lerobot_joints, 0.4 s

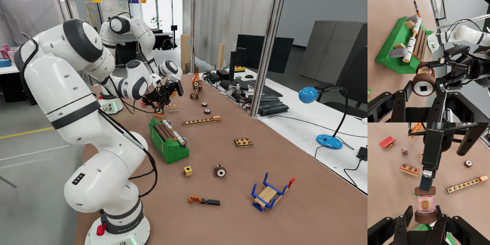R joints -44 -26 113 -129 33 166 -18, 269 63 199, 36 36 -86, 88 -45 18, 54. L joints -18 18 -9 -128 -67 100 63, 301 112 195, -60 -74 -31, -31 -14 94, 51. Camera 53 -936 716, 30 79 -53, 93 -36 0
{"right_j1.pos": -44.0, "right_j2.pos": -25.9, "right_j3.pos": 113.2, "right_j4.pos": -129.0, "right_j5.pos": 32.8, "right_j6.pos": 166.4, "right_j7.pos": -17.8, "right_grip.pos": 61, "left_j1.pos": -18.1, "left_j2.pos": 18.0, "left_j3.pos": -8.9, "left_j4.pos": -127.7, "left_j5.pos": -66.6, "left_j6.pos": 100.0, "left_j7.pos": 63.4, "left_grip.pos": 59}

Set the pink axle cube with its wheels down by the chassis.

{"right_j1.pos": -49.9, "right_j2.pos": -26.8, "right_j3.pos": 119.0, "right_j4.pos": -127.4, "right_j5.pos": 34.6, "right_j6.pos": 169.5, "right_j7.pos": -20.6, "right_grip.pos": 61, "left_j1.pos": -18.1, "left_j2.pos": 18.0, "left_j3.pos": -8.9, "left_j4.pos": -127.7, "left_j5.pos": -66.6, "left_j6.pos": 99.9, "left_j7.pos": 63.5, "left_grip.pos": 13}
